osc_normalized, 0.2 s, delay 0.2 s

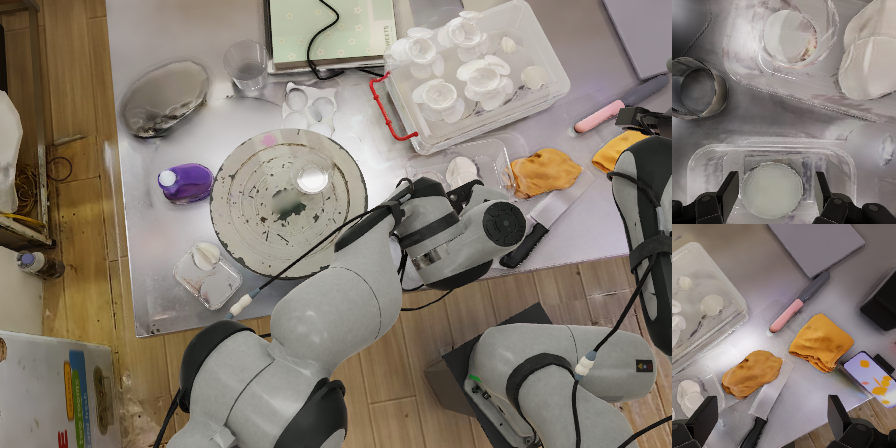R 234 -624 351, 24 -24 -94, -71 -71 0, 89. L 254 -331 38, 12 -2 -99, -5 -100 1, 67. Camera 143 -4 1302, 20 -11 -97, -47 -88 0

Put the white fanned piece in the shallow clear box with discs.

[0.000, 0.000, 0.000, 0.000, 0.000, 0.000, -1.00, 0.015, 0.029, 0.282, 0.004, 0.008, -0.144, -0.52]
